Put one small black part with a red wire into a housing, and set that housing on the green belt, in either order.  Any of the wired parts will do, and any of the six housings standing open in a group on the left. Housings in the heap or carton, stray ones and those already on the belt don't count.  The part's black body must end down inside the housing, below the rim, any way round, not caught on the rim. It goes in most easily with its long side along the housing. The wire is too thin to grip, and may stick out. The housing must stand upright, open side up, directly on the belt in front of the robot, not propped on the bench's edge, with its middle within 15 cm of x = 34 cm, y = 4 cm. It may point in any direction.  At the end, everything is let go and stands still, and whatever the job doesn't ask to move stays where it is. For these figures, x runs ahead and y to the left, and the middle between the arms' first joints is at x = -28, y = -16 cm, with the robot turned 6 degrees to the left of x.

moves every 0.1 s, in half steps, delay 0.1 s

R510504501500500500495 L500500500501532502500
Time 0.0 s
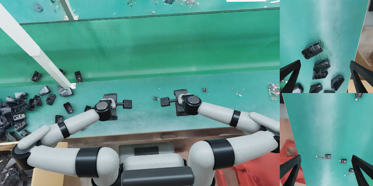C570 R549751323499600503493497600089e608665271 L460750316500600504505504400089e408663256

R519506505500500500495 L502500499499564503500
R535512508500500500488 L492498498499582505493
R545514513500500500492 L488496503501590506493
R552518514499500498487e500476484 L482510506508562514493e508478493
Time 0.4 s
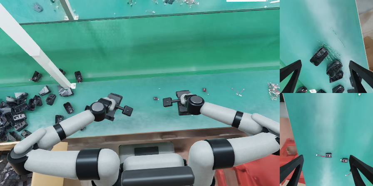C570 R554753323499600502493498600076e608663269 L461750316501600504450504414082e408660254

R552520514499500498491e499478487 L477524513515534519500e508490507
R548518516502500499487 L483524523522528518494
R545518522504500500492 L490522527522530518500
R547528517502502499488 L485528518520526519494
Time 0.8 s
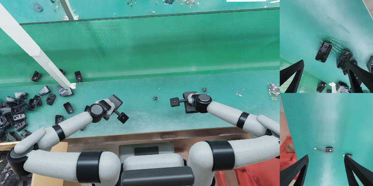C570 R564758325500600500492500600058e609661266 L456755320489598517432505427075e409659254

R544534512500500500493 L490530515518526520500
R537538511500498500491 L494528513517526518494
R529534514502500499495 L496528509515522514500
R518528511 L496524505513516511500
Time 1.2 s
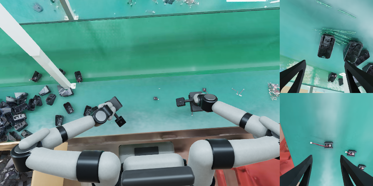C570 R573765326502600498493502600045e610663266 L454760323481593532419504441068e410661256

R505524509 L496522505512514509500
R501522509 L499518505509514508500e508504514
R501520509 L498518504507512508500e508502514
R499514510 L501508509508510507500
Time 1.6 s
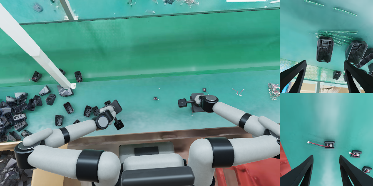C570 R574770326501600498493502600045e610665267 L453766321478590537414500449068e410663258

R500510512 L500500516510508506500
R497510511 L501504509507508505494
R499510510 L499508503506506503494
R496512509 L499508503506506503500
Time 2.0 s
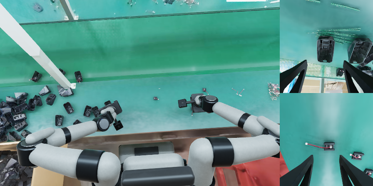C570 R575772326501600498493502600045e610666267 L452766324477587544412500453062e411664259

R499510510 L499508503505506504500
R496506509 L502506499
R496502509 L502504499
R496500509
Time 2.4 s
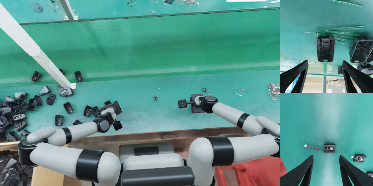C570 R575773326501600498493502600045e610667268 L452767325476585547411500455062e411664260

R496498509
R496500509
R497500506
R499500505
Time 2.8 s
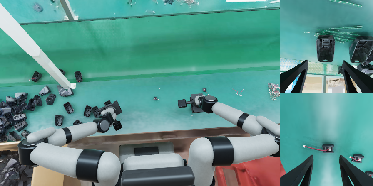C570 R574773327501600499493501600045e610667268 L452767325476585547411500455062e411664260

hold
hold
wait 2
R500510500 L499516505
R501522502500496500500 L496532509499502498500
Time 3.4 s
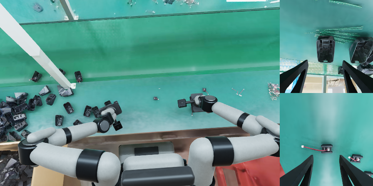C570 R574774327501600500493500600045e609668269 L452768325476585547410500455062e411665260

R500528500 L494540510
R498528501 L496538514
R498524501 L499534514
R498522501 L500532512
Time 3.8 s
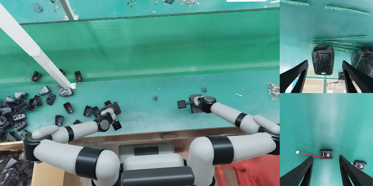C570 R575779327501600500491501600045e609671270 L450776326477586546410499456062e412670263

R499514498498500501494 L501516509500500500494
R499506498498500501494 L501504506500500500494
R500500500500500500489 L501496506502500499489
R500498500500500500489 L500498504502500499489
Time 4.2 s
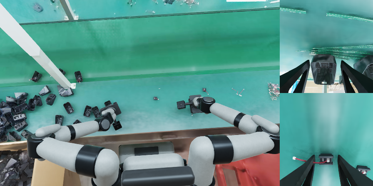C570 R574781327501600499491501600036e609673271 L450779327477586546410500456052e412672265

R500498500500500500489 L499498503500500500489
R500500500500500500489 L499498503500500500489
R500500500500500500489 L498498504500500500489
R500500500500500500489 L498498501500500500489
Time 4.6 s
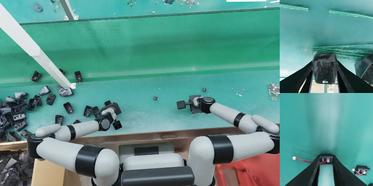C570 R574781327501600499491501600019e609673271 L450778328478586546410500456034e412672265

R500500500500500500490 L500500500500500500489
R500500500500500500494 L500500500500500500489
R500500500500500500494 L500500500500500500494
R500500500500500500494 L500500500500500500494
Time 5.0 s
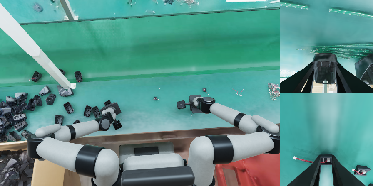C570 R574781327501600499491501600019e609672270 L450778328478586546410500456034e412672265

R500484500500500500504 L500484500500500500494
R500468500 L500468500500500500505
R502444499 L500446500
R501430497 L497432499
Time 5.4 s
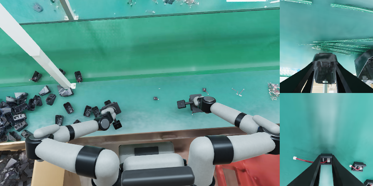C570 R574776328501600500490500600019e609670269 L451773328479586547410501457034e412669263

R504456495 L496454500
R505486493 L494484501
R500502488 L497502495
R498502489 L499504494
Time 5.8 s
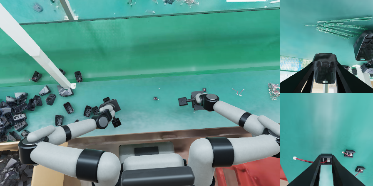C570 R575770329501600502490498600019e610665267 L451767329478585548410502457034e411664261

R499502491 L499502494
R498502489 L500502496
R499500491 L500502496
R500500496
hold
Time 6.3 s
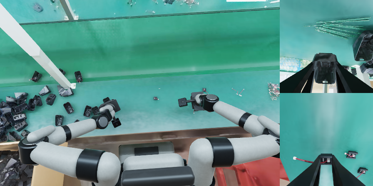C570 R574770328501600500490500600019e610665267 L451767329478585547410501457034e411664261

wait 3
L501502509e501504506
L504508530502504503500e508512521
L507516560505510509500e514526540
L523516595508514509500e525538559
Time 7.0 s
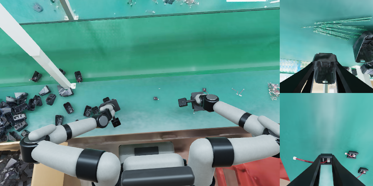C570 R574770328501600500490500600019e610665267 L450769333476585548409498459034e413667265

L536516618509516508500e535546572
L553516631511516507500e548554579
L571514639510514506500e561558582
L586510637508512502500e573560582
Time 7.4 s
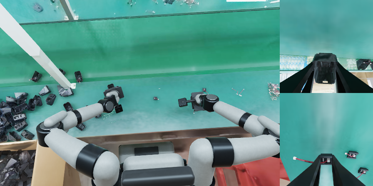C570 R574770328501600500490500600019e610665267 L457772359475580555406494467034e422676279

L600504629509508499500e583558576
L605504613505504497500e589554566
L606508591499502494500e593548557
L601508571497500490500e589540546
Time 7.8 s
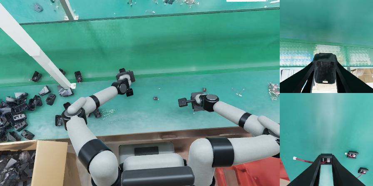C570 R574770328501600500490500600019e610665267 L474773383477578558405495468034e438686292

L591510549495498491500e582532534
L580514530495498491500e570524524
L562512515493498492500e554516517
L539508507495500496500e533508509
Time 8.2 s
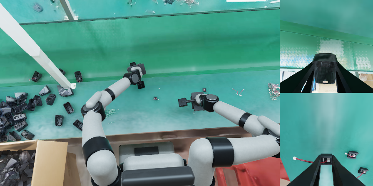C570 R574770328501600500490500600019e610665267 L489775390480582554406499467034e451691298

L516500504e514504504
hold
L497500502
L495500503
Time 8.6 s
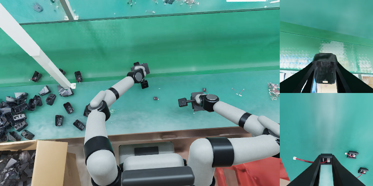C570 R574770328501600500490500600019e610665267 L492775390481583553406500467034e454692299

L498500504
hold
hold
hold
